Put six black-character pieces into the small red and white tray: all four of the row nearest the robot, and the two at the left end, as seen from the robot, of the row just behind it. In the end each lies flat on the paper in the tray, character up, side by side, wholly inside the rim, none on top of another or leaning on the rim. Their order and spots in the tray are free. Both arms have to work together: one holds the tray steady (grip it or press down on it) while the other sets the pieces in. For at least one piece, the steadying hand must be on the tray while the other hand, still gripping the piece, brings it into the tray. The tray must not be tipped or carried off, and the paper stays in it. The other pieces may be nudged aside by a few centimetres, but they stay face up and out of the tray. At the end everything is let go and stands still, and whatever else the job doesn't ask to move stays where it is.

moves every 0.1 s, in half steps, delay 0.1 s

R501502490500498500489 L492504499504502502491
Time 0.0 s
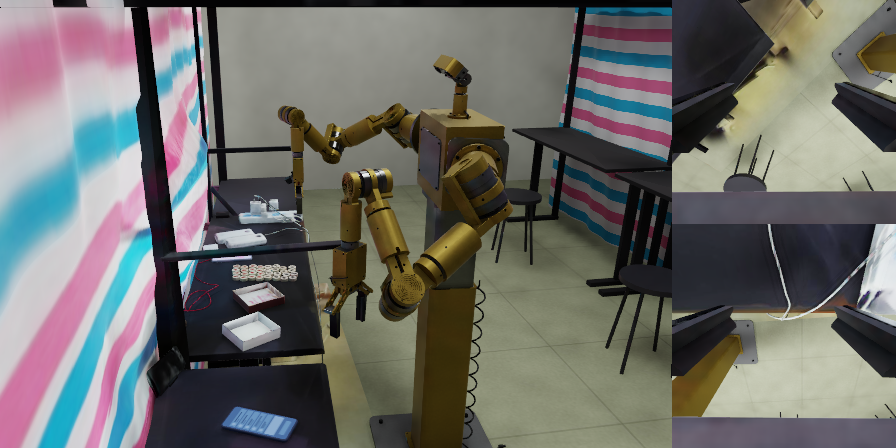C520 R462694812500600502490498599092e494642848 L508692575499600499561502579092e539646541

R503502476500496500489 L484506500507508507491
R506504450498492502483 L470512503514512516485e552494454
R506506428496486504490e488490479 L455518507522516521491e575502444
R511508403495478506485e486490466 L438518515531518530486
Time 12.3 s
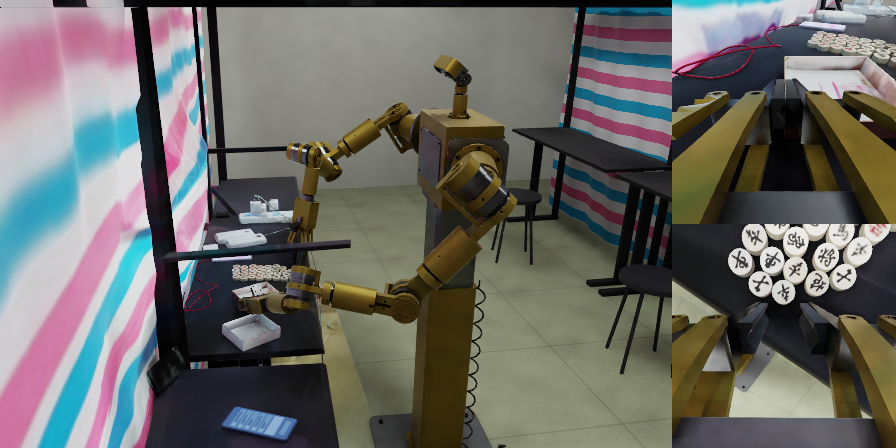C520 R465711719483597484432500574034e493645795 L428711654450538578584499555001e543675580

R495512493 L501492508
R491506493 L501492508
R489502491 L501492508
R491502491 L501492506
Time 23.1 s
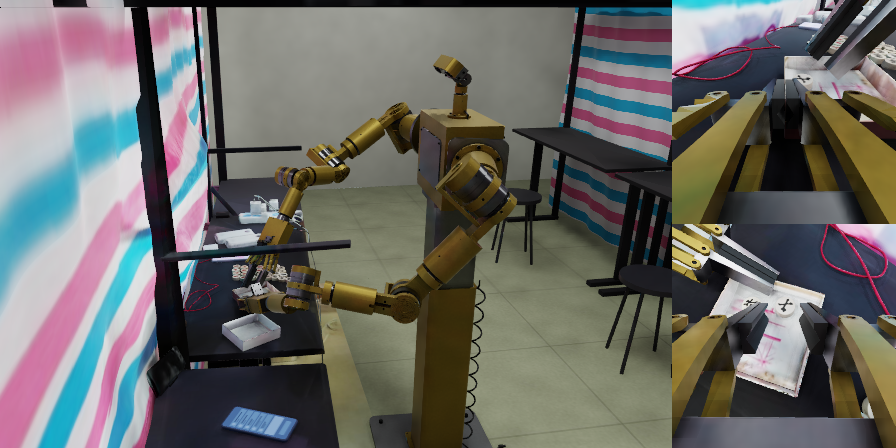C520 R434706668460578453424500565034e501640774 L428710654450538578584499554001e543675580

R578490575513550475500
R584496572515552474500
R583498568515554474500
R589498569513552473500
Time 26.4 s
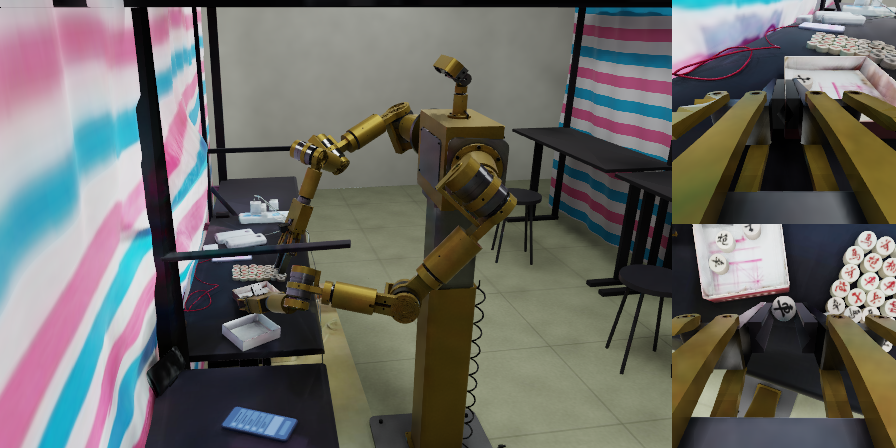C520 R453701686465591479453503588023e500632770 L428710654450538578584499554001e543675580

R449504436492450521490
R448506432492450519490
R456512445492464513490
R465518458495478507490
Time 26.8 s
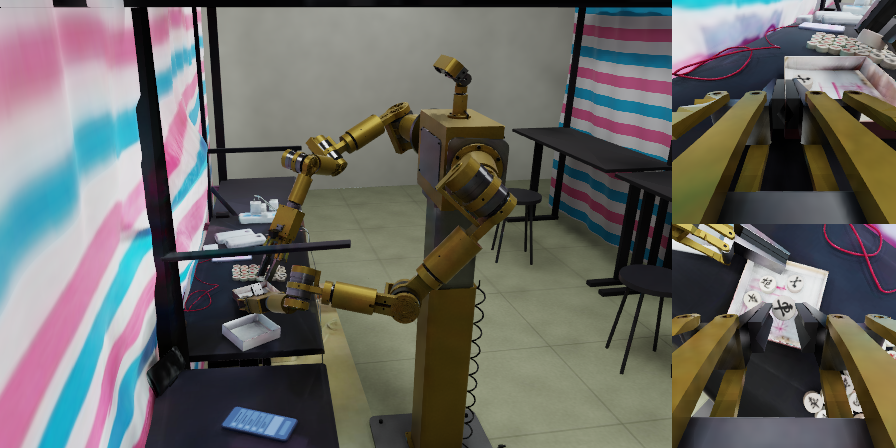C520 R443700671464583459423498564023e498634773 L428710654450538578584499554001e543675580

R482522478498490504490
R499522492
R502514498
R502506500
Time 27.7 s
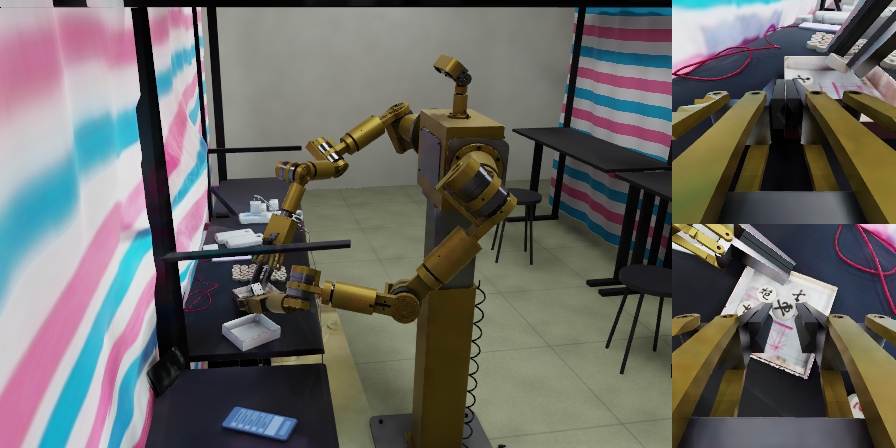C520 R439706667464582454419497558024e499635773 L428710654450538578584499554001e543675580

R502528502
R500518502
R500508500
R502502500500500498514
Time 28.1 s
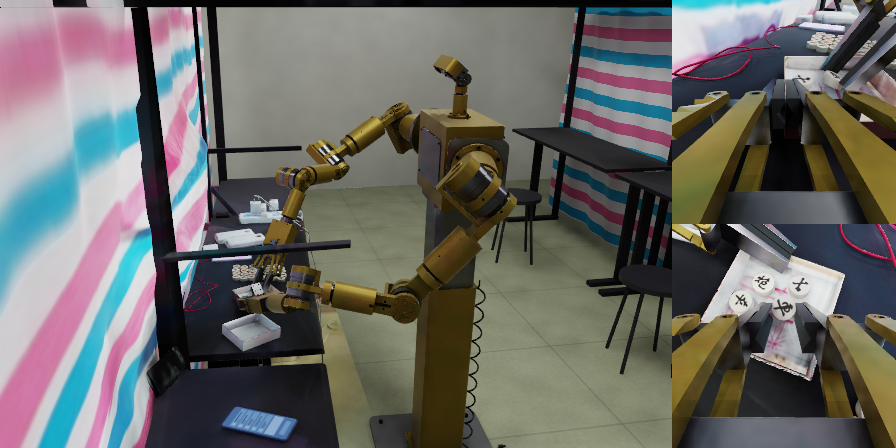C520 R439711668464582455419497559024e500637773 L428710654450538578584499554001e543675580

R502502500500500498512
R500484500500500500509
R500466500
R512454521502514496500
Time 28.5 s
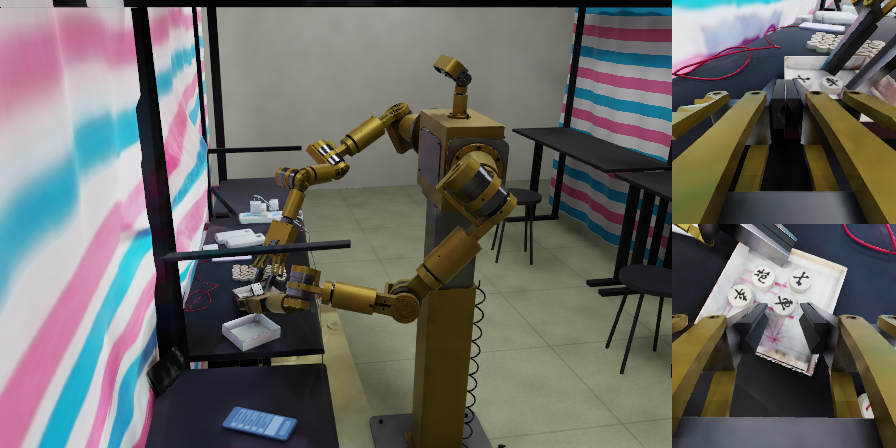C520 R440710668465583456419497558034e500637773 L428710654450538578584499554001e543675580

R527448547505528489500
R542466573510540483500
R550490590510552479500
R556500591512554479500
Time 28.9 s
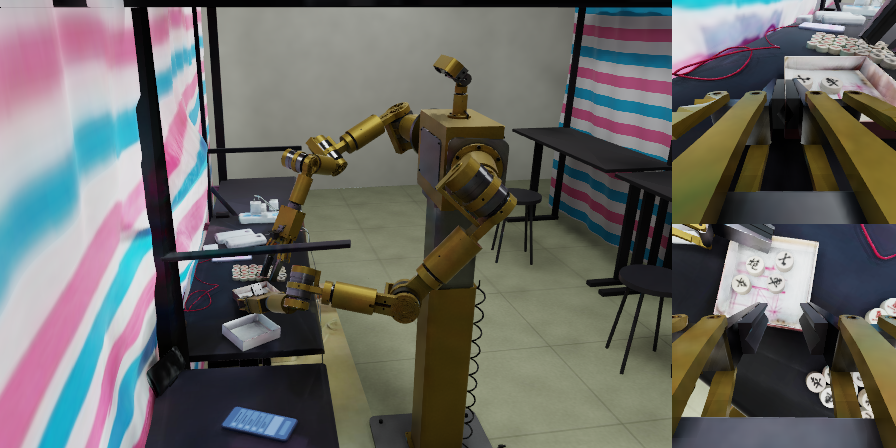C520 R447703680465588469437502577034e498634773 L428710654450538578584499554001e543675580

R556500587513554477500
R560502588511554477500
R562504592511552477500
R544520570508536485500
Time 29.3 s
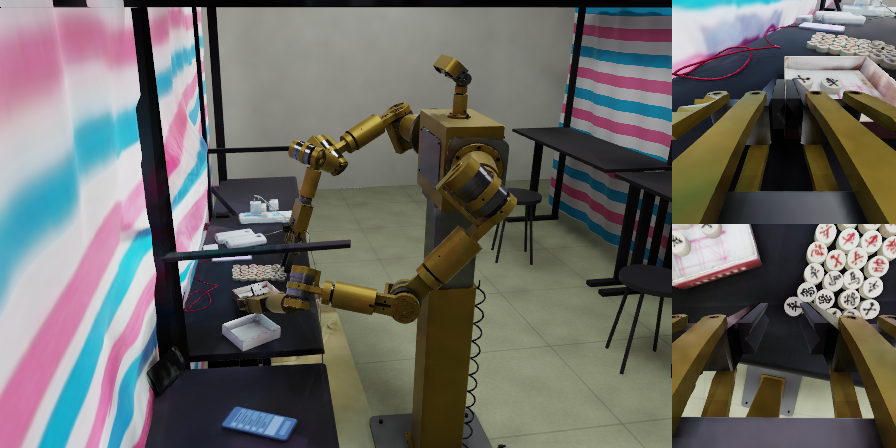C520 R460704701473596491474502597034e499633772 L428710654450538578584499554001e543675580

R527534543505522491500
R505528523503510494500
R487514505
R490504501
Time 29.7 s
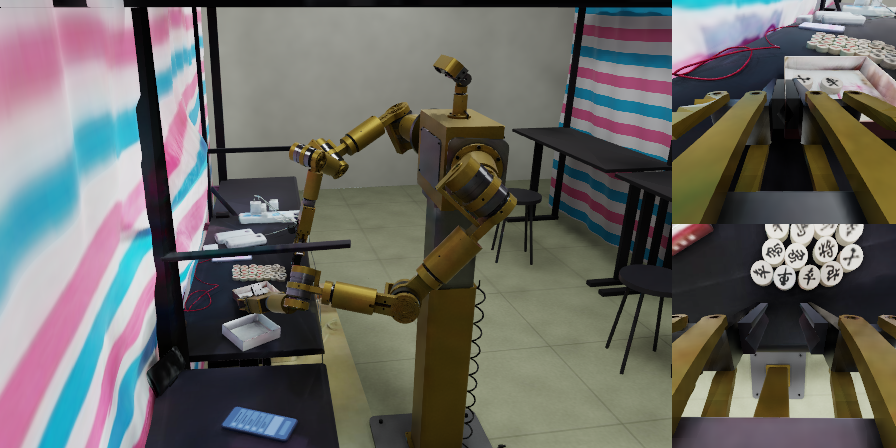C520 R464709708478598497488500599034e499636773 L428710654450538578584499554001e543675580

hold
hold
hold
R496510498
R494520497500500502500
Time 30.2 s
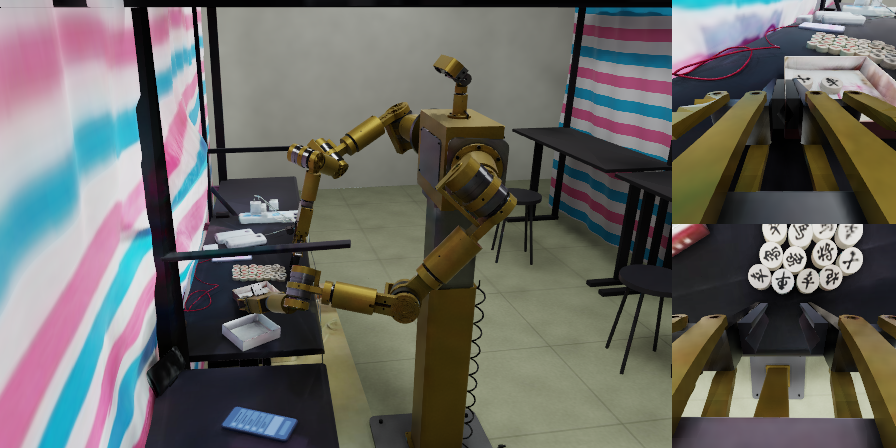C520 R463709708478598497488500599034e499636773 L428710654450538578584499554001e543675580

R496522500
R494520501
R490514501
R486506498
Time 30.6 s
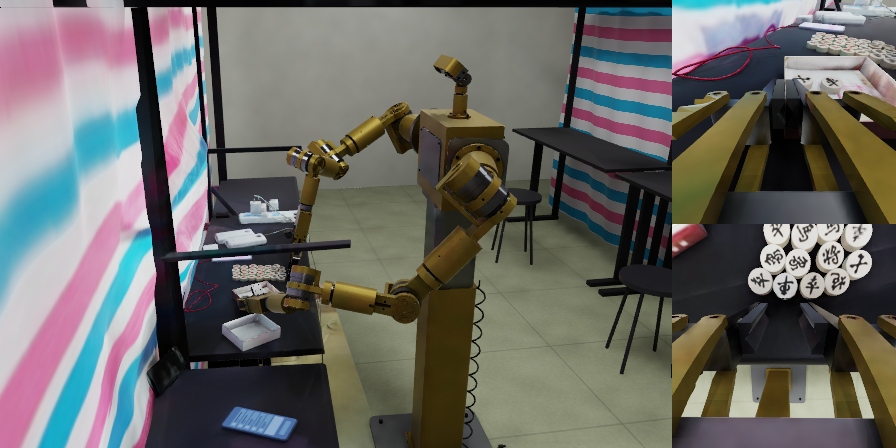C520 R461713708477597497488501599034e499637774 L428710654450538578584499554001e543675580

R484502498
R484500500
R484498498
R482500498
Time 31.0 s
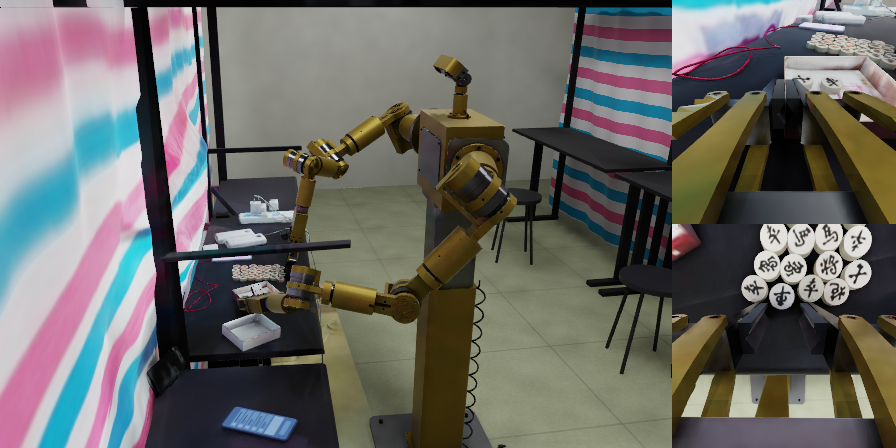C520 R458714708478597497489500599034e499636773 L428710654450538578584499554001e543675580

R486500498
R488498499
R492498499
hold
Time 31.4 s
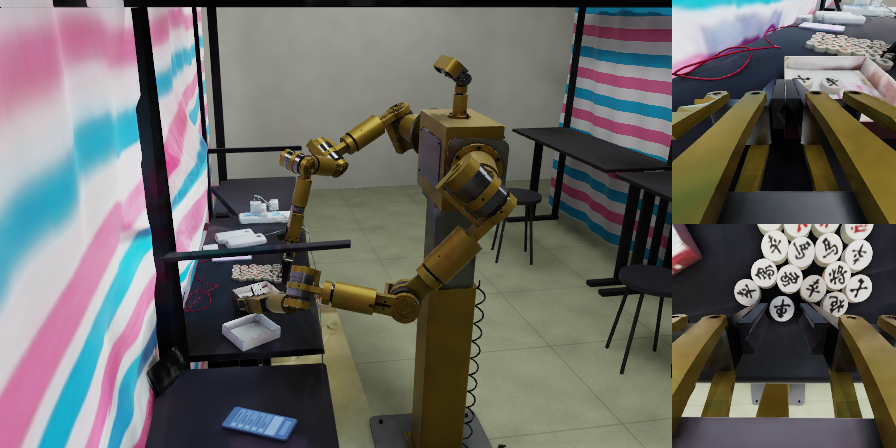C520 R455714708478597497489500599034e499635772 L428710654450538578584499554001e543675580

R498500498500498500478
R498500500500498500478
R500484500500500500486
R500468500500500500492
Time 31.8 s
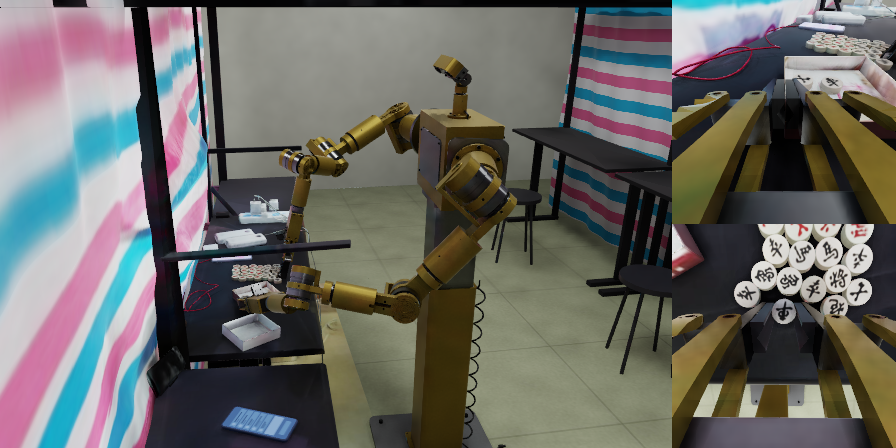C520 R455713708478597497488500599021e499634772 L428710654450538578584499554001e543675580

R495444473493490505492
R490426447489478511492
R484452410484466516490
R480484379480460518490
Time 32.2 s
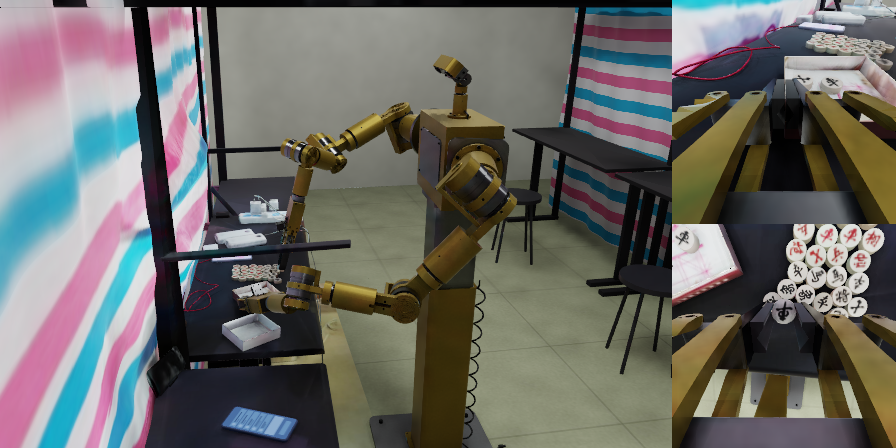C520 R453702699473596489476505597021e498631771 L428710654450538578584499554001e543675580

R486500374480460518490
R488502376482460516490
R493512405489472511490
R496518431491486505490
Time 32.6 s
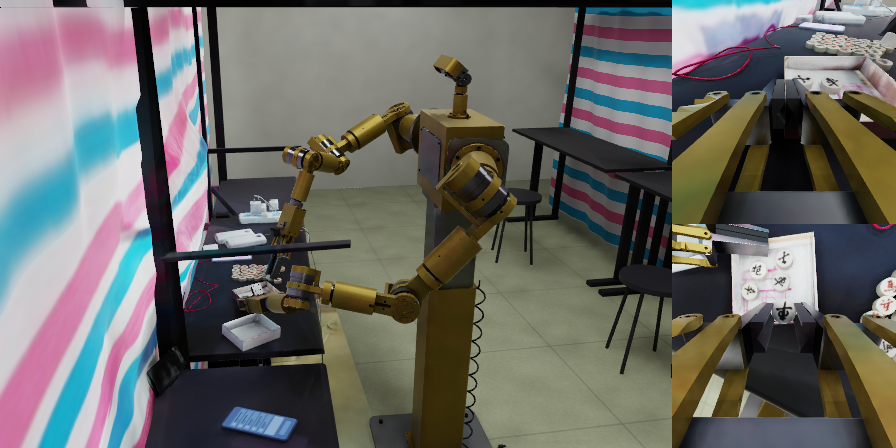C520 R449701674467589467448512585021e501631768 L428710654450538578584499554001e543675580

R500520464496494502490
R505522491
R504514498
R502506500
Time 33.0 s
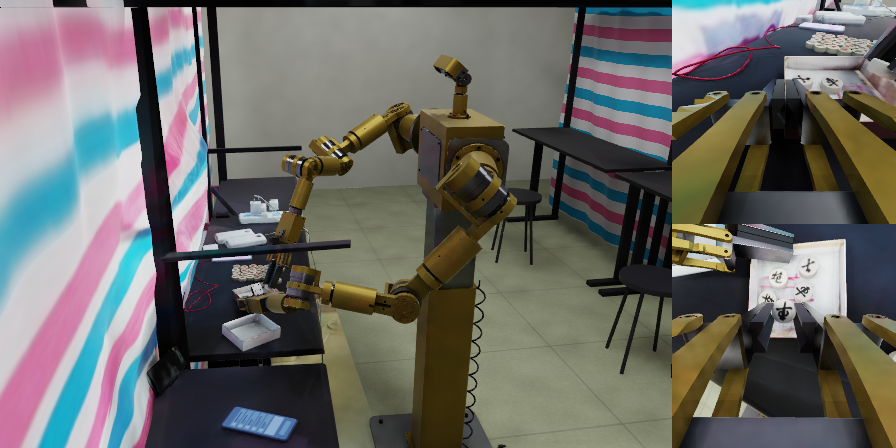C520 R448704667468587463444514582021e503631765 L428710654450538578584499554001e543675580

hold
hold
R498512500
R494524499
R498528500
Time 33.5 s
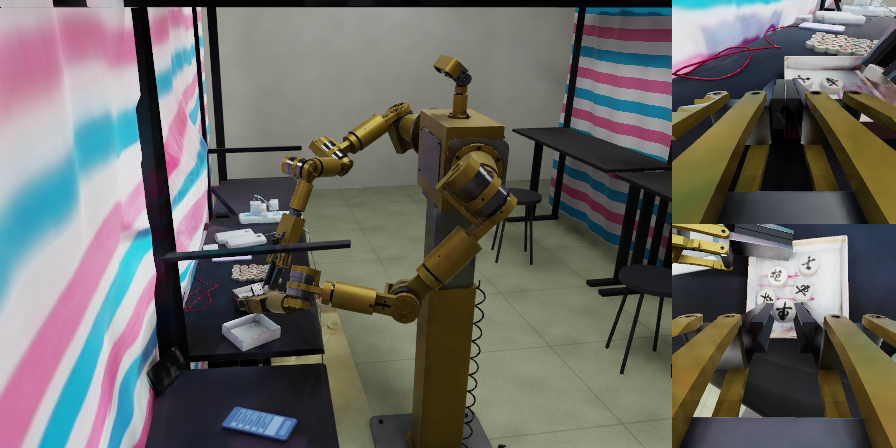C520 R448706667467587463445514582021e504631765 L428710654450538578584499554001e543675580

R502526500
R502516500
R502508502
R500504500500500500514
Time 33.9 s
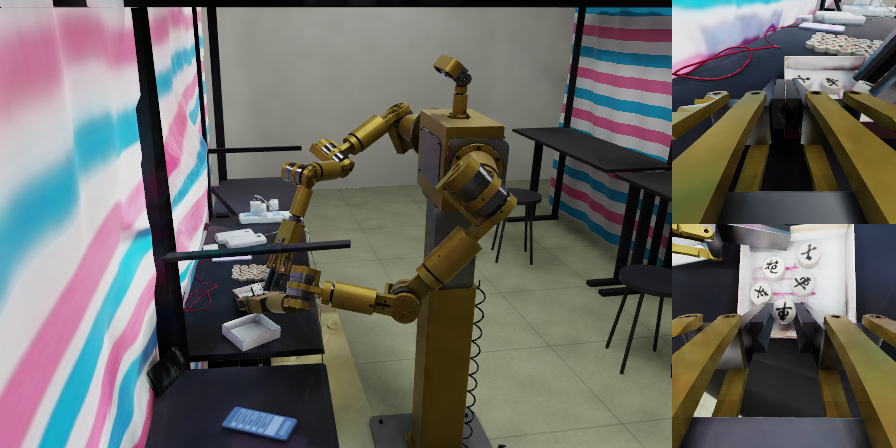C520 R448710667468587463445514582021e504633764 L428710654450538578584499554001e543675580

R500502500500500500514
R500486498500498500512
R500474500
R504458519504510500500
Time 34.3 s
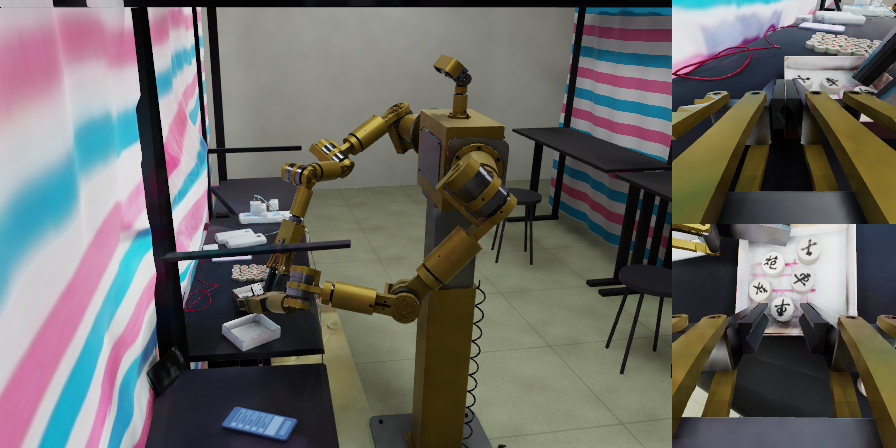C520 R449710667468588464444514582033e504633765 L428710654450538578584499554001e543675580

R512446538506520501500
R520466569510534501500
R527494598514548500500
R532506602514548500500e500504504
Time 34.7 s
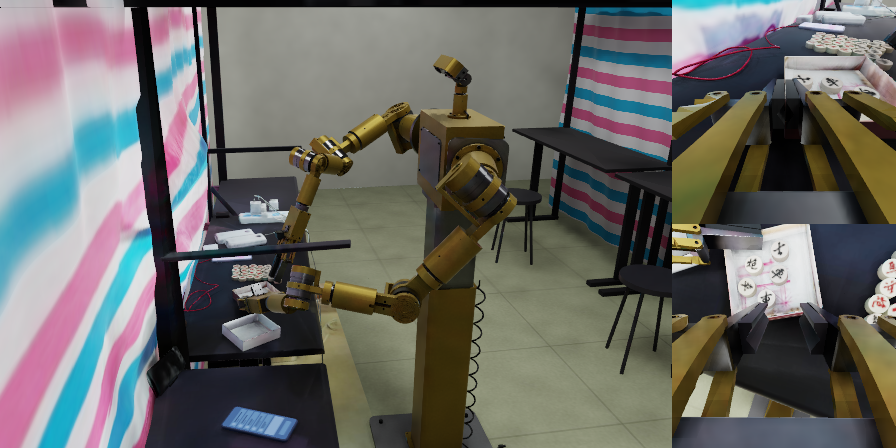C520 R452703679463590477463509593034e503631765 L428710654450538578584499554001e543675580

R533508598514546500500e502502500
R520518571512532499500
R512530540506518499500
R500524516502506500500
